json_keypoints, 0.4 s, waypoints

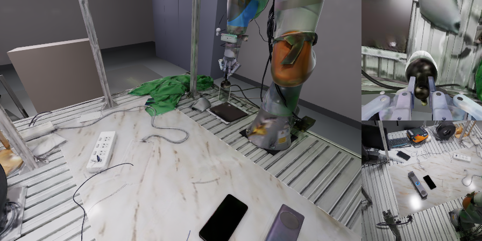R -87 -371 147, 9 1 -100, 15 -99 0, 20. Camera 731 317 574, -47 -66 -58, -81 58 0
{"arm": {"points": [-97.8, -372.1, 266.6, -90.0, -350.7, 147.1, -83.9, -390.4, 147.2]}}

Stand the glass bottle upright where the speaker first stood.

{"arm": {"points": [-97.5, -372.1, 279.9, -88.3, -360.7, 160.4, -85.2, -380.6, 160.4]}}
